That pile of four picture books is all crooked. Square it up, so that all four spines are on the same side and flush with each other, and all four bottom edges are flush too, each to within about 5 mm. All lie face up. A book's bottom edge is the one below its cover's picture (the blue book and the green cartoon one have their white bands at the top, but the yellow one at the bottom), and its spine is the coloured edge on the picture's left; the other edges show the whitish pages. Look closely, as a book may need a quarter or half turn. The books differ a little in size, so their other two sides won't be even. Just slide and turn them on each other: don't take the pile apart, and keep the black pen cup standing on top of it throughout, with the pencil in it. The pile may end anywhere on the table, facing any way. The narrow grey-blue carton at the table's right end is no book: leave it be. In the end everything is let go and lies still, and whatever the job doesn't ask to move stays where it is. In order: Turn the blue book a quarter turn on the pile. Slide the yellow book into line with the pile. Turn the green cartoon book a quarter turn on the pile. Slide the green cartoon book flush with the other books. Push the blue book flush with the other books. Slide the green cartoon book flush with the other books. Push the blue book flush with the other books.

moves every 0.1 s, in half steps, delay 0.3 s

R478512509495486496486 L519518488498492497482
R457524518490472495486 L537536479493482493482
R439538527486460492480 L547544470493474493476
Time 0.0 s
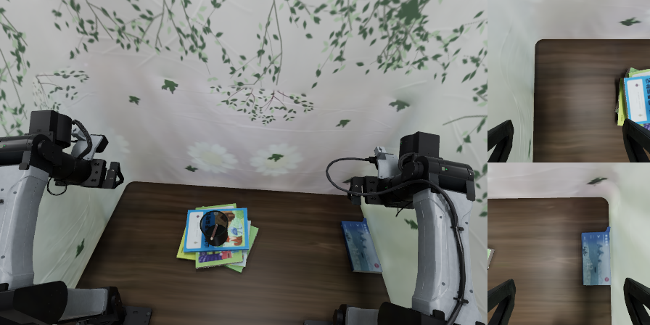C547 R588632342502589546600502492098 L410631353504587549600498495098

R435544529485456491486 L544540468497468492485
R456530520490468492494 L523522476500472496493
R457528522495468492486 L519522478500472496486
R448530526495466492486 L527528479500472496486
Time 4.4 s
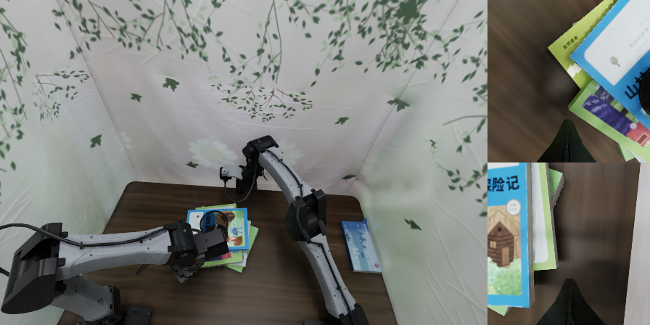C547 R500685379461592493498507600000 L467689318491596526570488571000

R480496498501494509500 L506500498
R483498496500494507500 L507500500
R483496496500494507500 L507500500
R485498495500496504500 L507500500
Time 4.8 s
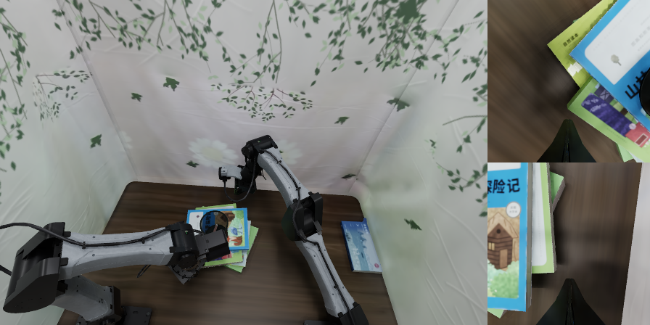C547 R499686380460591492496507600000 L468689318491596526568487572000

R491500496 L506498501
R496500498 L506496501
L504496502
L506496501
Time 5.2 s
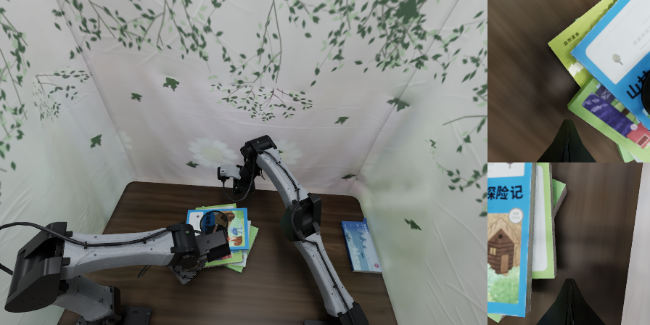C547 R498685379458590492493506600000 L468690318490596526568488572000

L506496501
L504496502
L504496502
L503498501
hold
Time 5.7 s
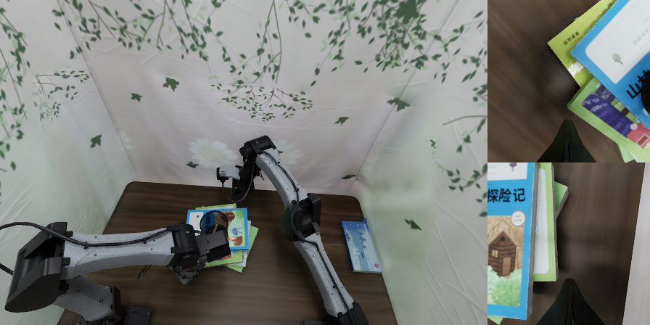C547 R497685379457590491493506600000 L468690318490596526568488572000

hold
hold
R501496502
R501494502
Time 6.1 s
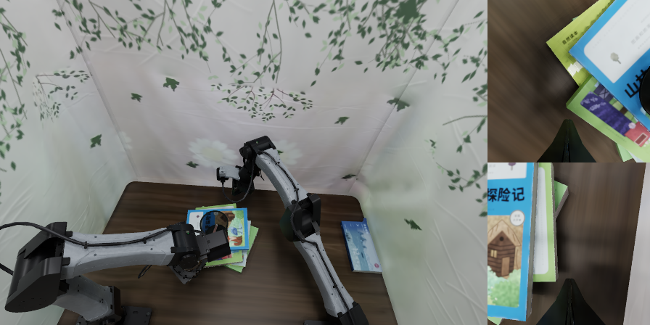C547 R497686379458590491493507600000 L468690318491596526568487572000

R501494502
R505504490496500498500 L497510511501500497500
R511516479490500495500 L495520522503500493500
R514518470486500492500 L485530526502500496500
R512504471489500493500 L467540526501502502500
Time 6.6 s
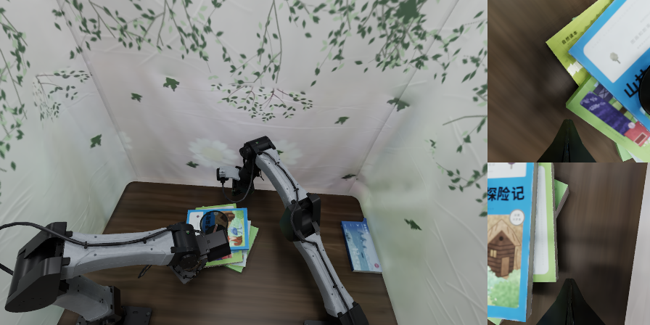C547 R497687379458590490493508599000 L469690318492596526568486572000

R511496472491500496500 L464542522499502503500
R510496470490500495500 L464542522498504501500
R507496474491500496500 L467532511
R503494482493500497500 L469522500497506507500
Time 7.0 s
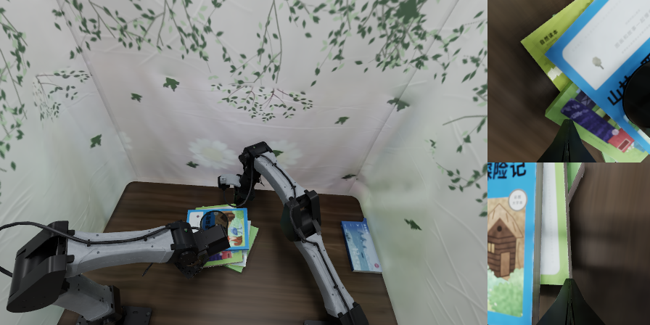C547 R500694374463591481493518598000 L471693323499596529565479573000

R504494483493500497500 L471516495496504509500
R502494485 L471516495498502508500
R502494485 L471516495497502507500
R502494485 L471516495497502507500
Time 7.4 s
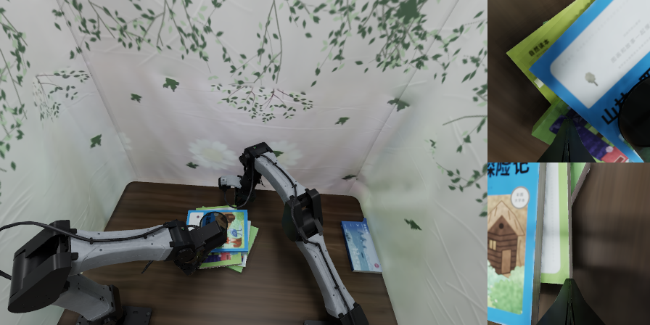C547 R500694373463591480494519598000 L471695326501595530566477572000

R501494487 L473514495495500508500
R498494494 L481514496495500508500
R498496501504500500500 L483514499497500507500
R502498503507500500500 L483512499497500507500
